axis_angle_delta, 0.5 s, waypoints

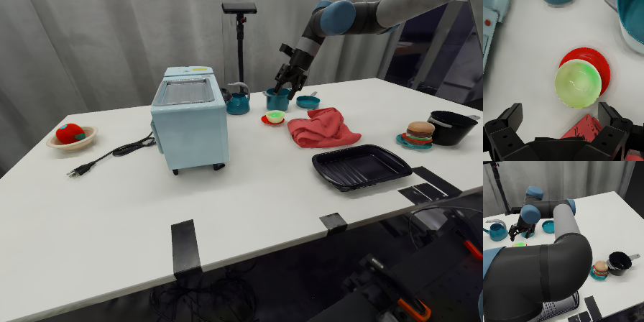R 778 -54 119, 4 45 -89, 23 -87 -43, 85. Camera 149 391 379, 74 -31 -60, -40 -91 -3

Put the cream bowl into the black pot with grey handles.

position: 1.9 -4.3 -2.8; rotation: -0.31 0.53 -0.79 14.3; gripper: 8.5
